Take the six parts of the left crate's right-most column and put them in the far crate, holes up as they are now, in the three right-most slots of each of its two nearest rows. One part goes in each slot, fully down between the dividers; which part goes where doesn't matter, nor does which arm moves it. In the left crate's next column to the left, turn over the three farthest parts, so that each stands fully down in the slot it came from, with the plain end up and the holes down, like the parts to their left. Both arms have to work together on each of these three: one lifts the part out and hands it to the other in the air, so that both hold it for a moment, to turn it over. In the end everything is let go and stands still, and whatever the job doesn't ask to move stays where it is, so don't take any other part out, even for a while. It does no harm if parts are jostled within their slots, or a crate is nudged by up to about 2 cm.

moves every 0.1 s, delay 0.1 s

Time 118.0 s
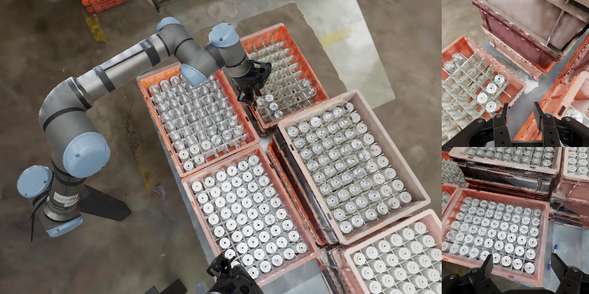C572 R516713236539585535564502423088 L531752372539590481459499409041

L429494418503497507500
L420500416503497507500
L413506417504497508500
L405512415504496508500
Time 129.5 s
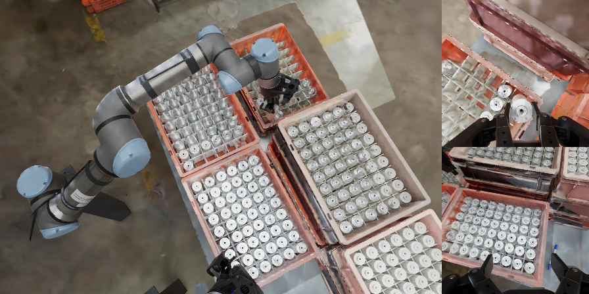C572 R516713236539585535564502423088 L550767374524596487450500414035

L500503501
L500503501
L500503501
L500503501
L500503501
L500503501
L500503501
L500503500
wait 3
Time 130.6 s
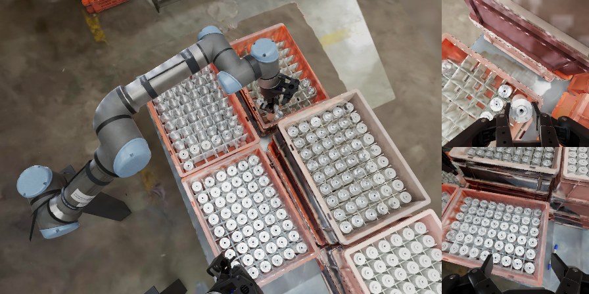C572 R516713236539585535564502423088 L550768374524596486450500414035

hold
L500504500
L500507499
L500511499
L500512499
L500512499
L500511499
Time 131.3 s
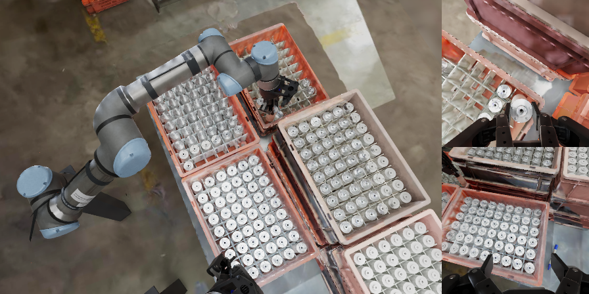C572 R516713236539585535564502423088 L550771374523596486450500414035

L500511499
L500512499
L500511499
L500511499
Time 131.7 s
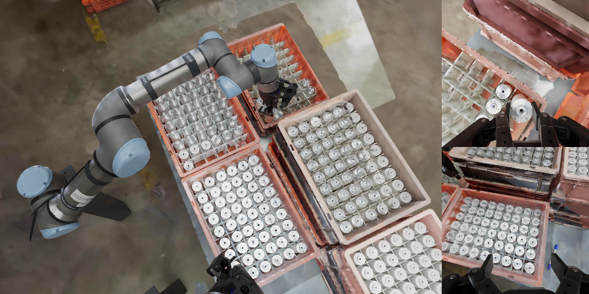C572 R516713236539585535564502423088 L550775374523596486450500414035

L500511499
L500510499
L500510500
L501511501
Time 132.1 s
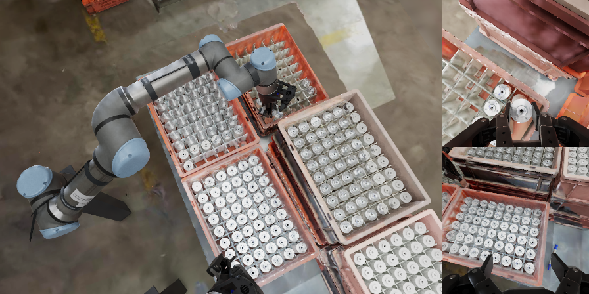C572 R516713236539585535564502423088 L550779374523596486450500414035

L501511501
L502511502
L502513502
L502514502
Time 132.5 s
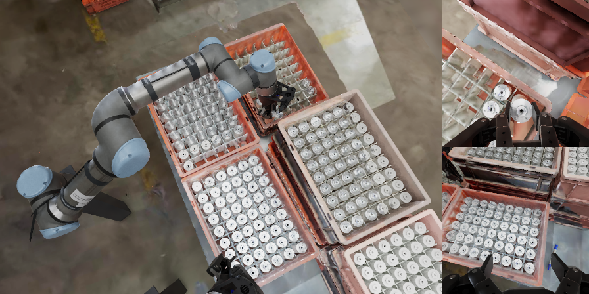C572 R516713236539585535564502423088 L550781374524596486450500414035

L501512502
L501511501
L500510501
L500510501
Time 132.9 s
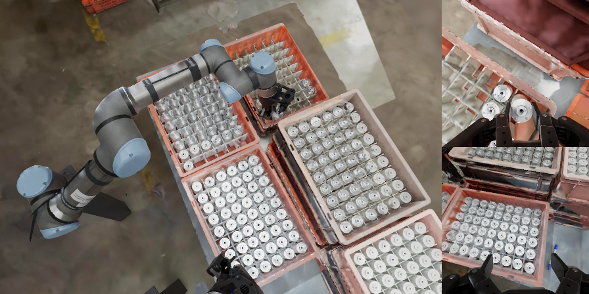C572 R516713236539585535564502423088 L551784374524596486450500414035

L500510500
L500510500
L500509500
L500508500
